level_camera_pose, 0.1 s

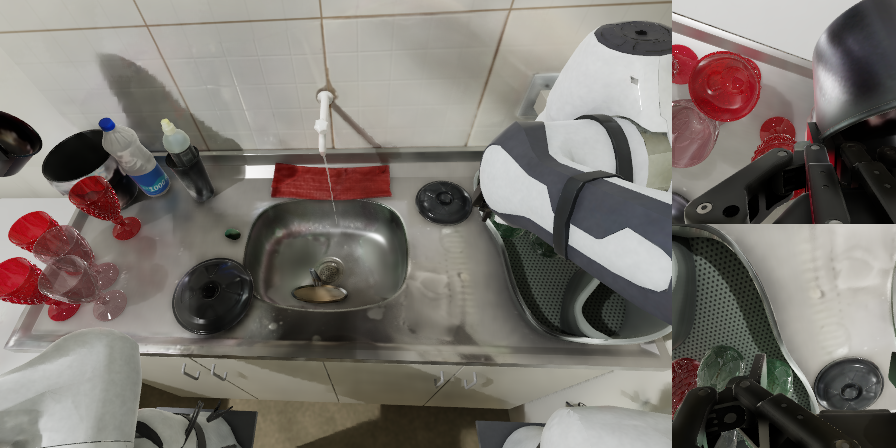R 263 533 340, 3 100 8, -96 0 29, 88. L -710 489 521, -12 99 1, -30 -5 95, 8. Camera 914, -5 83 55, 100 7 0
R566633335503600508404500529088 L323622380488599501470495595008

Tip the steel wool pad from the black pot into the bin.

L331622377495600505458493590000
